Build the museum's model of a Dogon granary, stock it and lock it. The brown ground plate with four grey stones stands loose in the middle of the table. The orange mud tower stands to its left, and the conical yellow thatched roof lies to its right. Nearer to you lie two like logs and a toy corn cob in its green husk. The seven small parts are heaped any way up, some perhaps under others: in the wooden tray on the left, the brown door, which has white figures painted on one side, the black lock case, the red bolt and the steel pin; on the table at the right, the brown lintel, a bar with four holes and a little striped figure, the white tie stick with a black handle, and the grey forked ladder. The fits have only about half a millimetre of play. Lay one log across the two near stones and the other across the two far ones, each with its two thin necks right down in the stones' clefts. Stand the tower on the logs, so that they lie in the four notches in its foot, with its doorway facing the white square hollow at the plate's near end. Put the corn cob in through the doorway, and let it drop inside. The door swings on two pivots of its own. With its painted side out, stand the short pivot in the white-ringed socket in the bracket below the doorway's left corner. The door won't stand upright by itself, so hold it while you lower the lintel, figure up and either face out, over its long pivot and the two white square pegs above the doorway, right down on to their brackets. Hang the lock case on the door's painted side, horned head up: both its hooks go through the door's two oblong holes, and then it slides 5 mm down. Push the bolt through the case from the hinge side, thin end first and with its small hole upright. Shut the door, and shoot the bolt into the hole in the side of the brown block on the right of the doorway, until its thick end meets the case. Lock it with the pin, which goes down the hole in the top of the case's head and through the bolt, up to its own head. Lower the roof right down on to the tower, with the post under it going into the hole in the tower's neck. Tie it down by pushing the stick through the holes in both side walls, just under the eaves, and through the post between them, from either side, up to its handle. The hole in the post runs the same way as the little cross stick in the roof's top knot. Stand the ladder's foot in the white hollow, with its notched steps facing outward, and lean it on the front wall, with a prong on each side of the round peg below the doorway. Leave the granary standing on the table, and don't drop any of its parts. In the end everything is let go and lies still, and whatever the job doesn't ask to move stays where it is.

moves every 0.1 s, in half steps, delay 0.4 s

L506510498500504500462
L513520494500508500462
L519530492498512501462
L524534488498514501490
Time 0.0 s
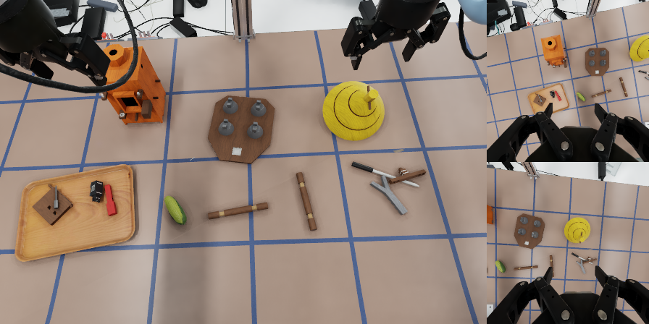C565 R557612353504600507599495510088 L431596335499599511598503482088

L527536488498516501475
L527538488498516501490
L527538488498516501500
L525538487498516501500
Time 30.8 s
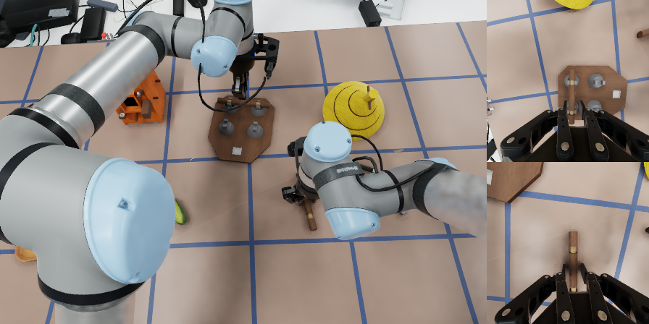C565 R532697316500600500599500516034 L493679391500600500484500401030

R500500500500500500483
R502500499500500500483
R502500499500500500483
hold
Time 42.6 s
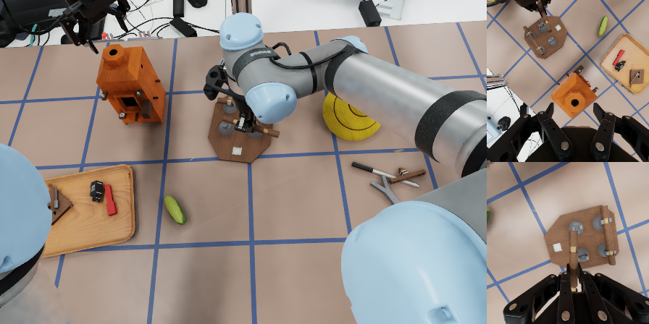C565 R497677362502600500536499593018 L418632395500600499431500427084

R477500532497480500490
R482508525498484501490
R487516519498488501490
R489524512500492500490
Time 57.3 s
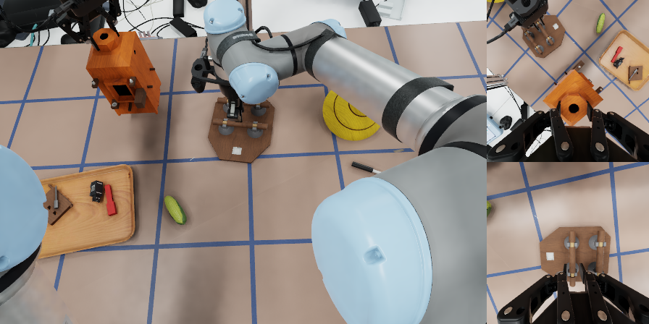C565 R489677372501600499515501599030 L416631395500600500430500429053

R498500470 L535498495
R499496464 L542496491500502500490
R498494460 L546494490
R499496459 L548492489500504500490
R499496459 L548494489
R501496457 L548494489
R500496466 L538496492
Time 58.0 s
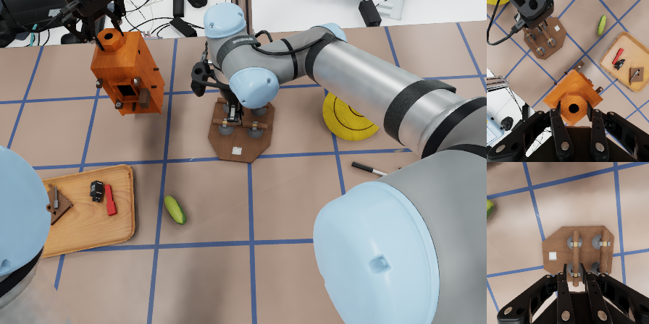C565 R489678369501600499515501599030 L419630395500600500430500429053

R500496466 L538494492500502500490
R500496466 L539494491
R500496463 L542494491500504500490
R499496462 L546492490
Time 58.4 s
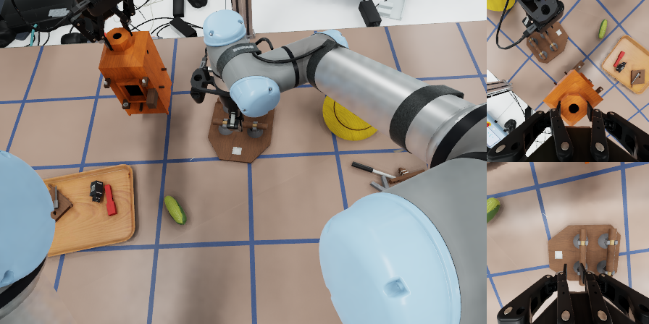C565 R489678364501600499515501599030 L425629393500600501429500430053

R499496459 L546492490
R499496459 L548492489500504500490
R499496459 L546490490
R499496459 L548490491
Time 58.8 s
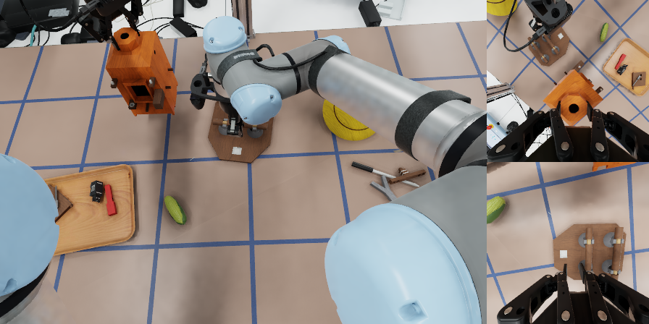C565 R489678360501600499515501599030 L429629392500600501428500430053

R500496466 L538492492
R500496466 L538492492500502500490
R500496466 L538492492
R500496463 L542492491500504500490
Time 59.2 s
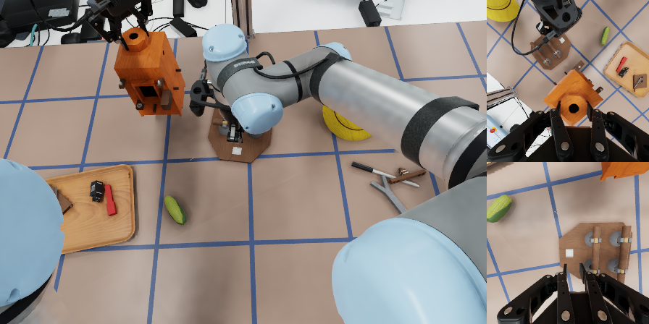C565 R489678355501600499515501599030 L435628391500600500427500431053

R501496460 L545490491
R499498459 L548492491
R499498459 L548492491500504500490
R499498459 L548492491
